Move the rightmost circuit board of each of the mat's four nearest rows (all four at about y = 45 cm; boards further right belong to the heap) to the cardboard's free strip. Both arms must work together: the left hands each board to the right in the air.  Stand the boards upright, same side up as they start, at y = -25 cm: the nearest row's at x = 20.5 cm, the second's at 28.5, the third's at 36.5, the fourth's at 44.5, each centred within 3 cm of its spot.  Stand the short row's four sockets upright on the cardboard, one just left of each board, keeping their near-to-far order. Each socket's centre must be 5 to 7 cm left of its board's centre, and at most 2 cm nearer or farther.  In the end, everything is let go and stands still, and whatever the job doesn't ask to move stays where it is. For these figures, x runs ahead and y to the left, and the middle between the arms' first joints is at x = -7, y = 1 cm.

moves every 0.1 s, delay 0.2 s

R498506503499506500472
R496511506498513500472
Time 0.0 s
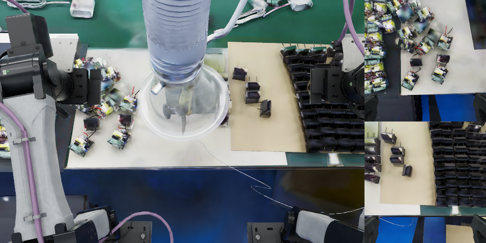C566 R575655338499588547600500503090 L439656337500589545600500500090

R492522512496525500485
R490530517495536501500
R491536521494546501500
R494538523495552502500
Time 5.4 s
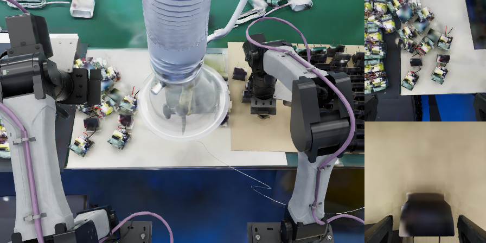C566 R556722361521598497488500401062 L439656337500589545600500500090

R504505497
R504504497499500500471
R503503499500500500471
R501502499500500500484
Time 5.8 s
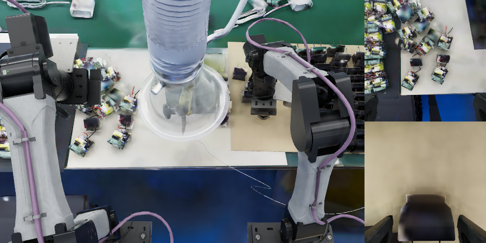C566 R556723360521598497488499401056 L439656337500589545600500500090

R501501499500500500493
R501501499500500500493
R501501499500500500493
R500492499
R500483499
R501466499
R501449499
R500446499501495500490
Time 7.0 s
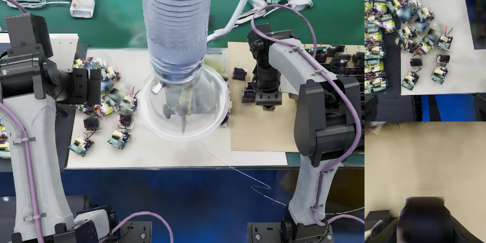C566 R557712360521598498496499400040 L439656337500589545600500500090

R495486482502451501490
R492486486504447501504
R491486489505445502500
R489486490505445502490
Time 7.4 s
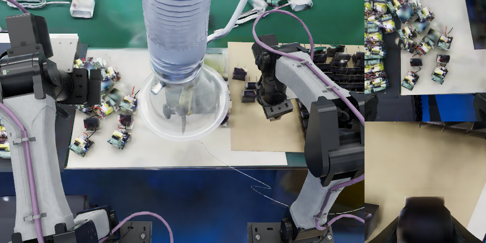C566 R559711349520598502537494407040 L439656337500589545600500500090

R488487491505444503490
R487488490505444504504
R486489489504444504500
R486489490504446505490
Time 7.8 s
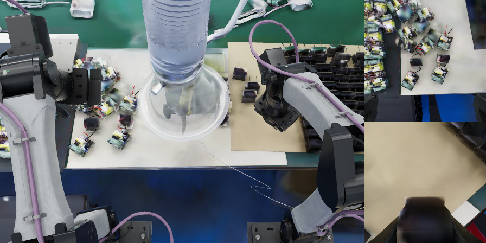C566 R559710343517598510574494433040 L439656337500589545600500500090

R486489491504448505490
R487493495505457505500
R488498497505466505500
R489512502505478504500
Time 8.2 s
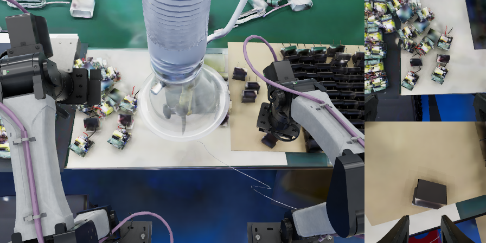C566 R557709337508599514597495477030 L439656337500589545600500500090

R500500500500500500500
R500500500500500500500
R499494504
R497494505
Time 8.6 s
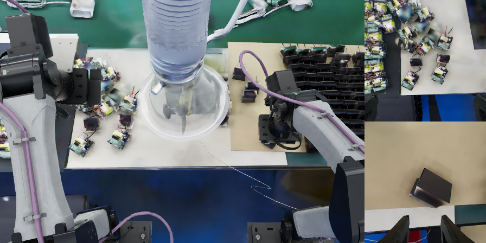C566 R557713333505599513600495496030 L439656337500589545600500500090

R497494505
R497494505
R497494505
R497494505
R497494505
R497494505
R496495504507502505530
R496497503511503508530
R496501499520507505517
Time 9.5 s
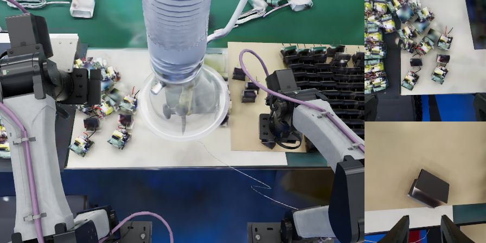C566 R557712334506599514600495495043 L439656337500589545600500500090

R495505497527511502500
R494506499534515497500
R494503506539519494500
R496500512541523492500
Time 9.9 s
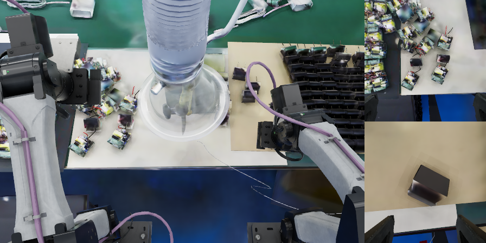C566 R557714329504594533599499489060 L439656337500589545600500500090

R500496514542527492500
R503493514541529491500
R505490513541531491500
R507489511538530491500
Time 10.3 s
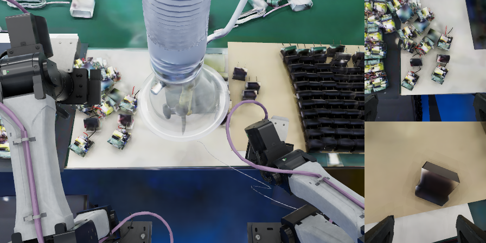C566 R553718328519578560597495476060 L439656337500589545600500500090

R508488507536528492500
R509486505531523494500
R507484505527518496500
R505483506521513499500
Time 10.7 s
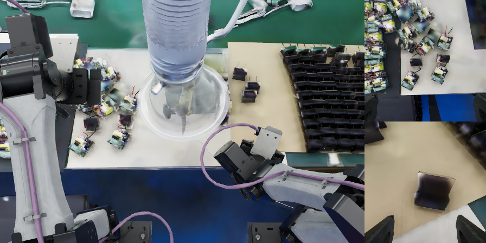C566 R553720329542557571589491455060 L439656337500589545600500500090

R505486504515508500500
R505489501510505499500
R504492500507503498500
R504494500505502498500
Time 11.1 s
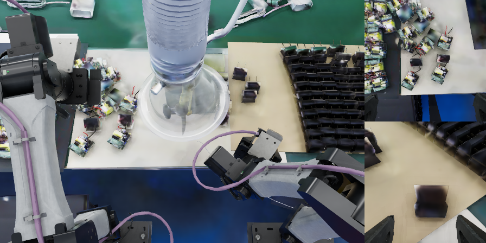C566 R553717331548548574584500446060 L439656337500589545600500500090

R503495500504501498500
R503496500503501498500
R502497499
R502499499
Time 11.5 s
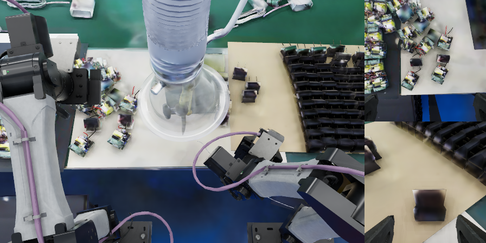C566 R553716331549545575583501445060 L439656337500589545600500500090

hold
hold
R501502499
R501502499
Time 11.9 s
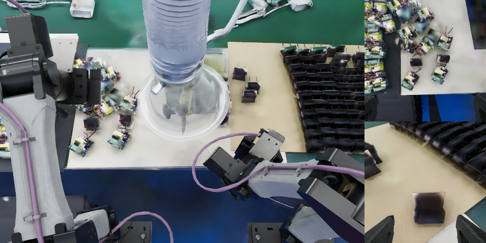C566 R554715331550543575583502444060 L439656337500589545600500500090

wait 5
R503506502499500499500
R505511505498500498500
R507516509
R507516513
R505513517501498503500
R501510520502497504500
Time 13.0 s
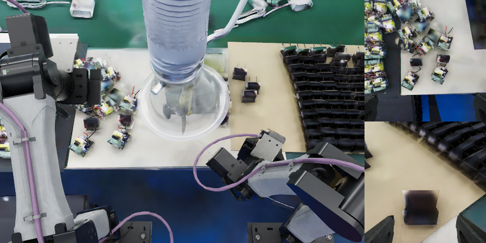C566 R557719331553543573582496443060 L439656337500589545600500500090

R497506521503497505500
R495504520503496505500
R493502516502496505500
R493500512502497505500
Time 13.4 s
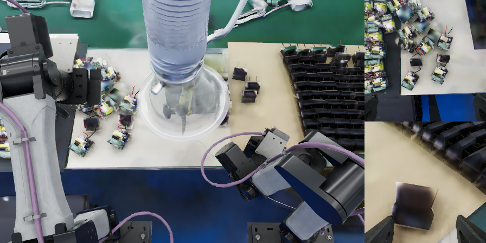C566 R561723334554543573582494443060 L439656337500589545600500500090

R492499509502497505500
R493500507501498504500
R494500505501498504500
R495501504500498504500
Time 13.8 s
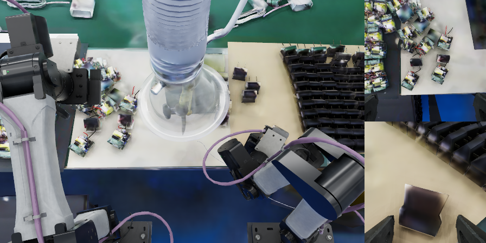C566 R560723336552543574583496444060 L439656337500589545600500500090

R496501504500499503500
R497500503
R498499502
R498499502
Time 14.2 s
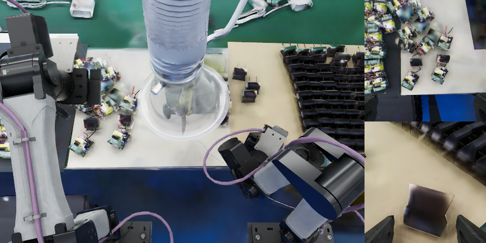C566 R560724337550544574583498445060 L439656337500589545600500500090

R499498502
R499498502
R499498502
R499499501
hold
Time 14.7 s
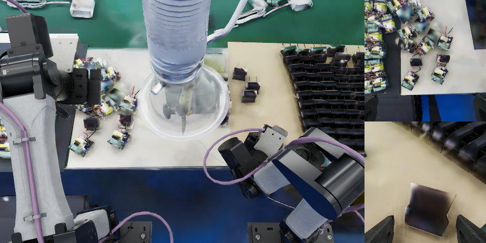C566 R559724337550545574584498445060 L439656337500589545600500500090

hold
hold
R501500500500502500500
R502500501500504500500
R504500501500506500500
